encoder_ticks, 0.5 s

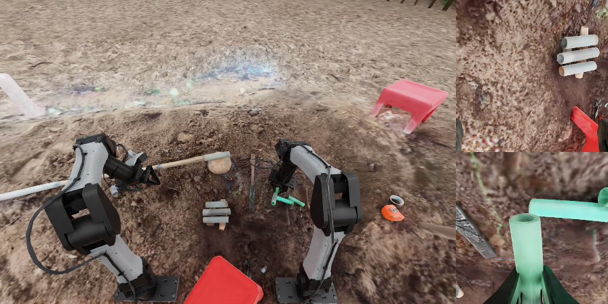R joints 7 111 87 -71 -7 28, 339 -207 106, -9 11 -99, -37 -93 -6, 16. L joints 23 101 90 -88 29 25, 298 302 201, 7 -50 -86, -3 -86 50, 96. Camera -90 8 835, 66 -1 -75, 1 -100 2
2125,3312,3037,1245,1973,2366,16,2307,3199,3076,1048,2379,2337,96

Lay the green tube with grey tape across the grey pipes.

2278,3270,2998,1308,2011,2455,9,2307,3199,3076,1048,2379,2337,96
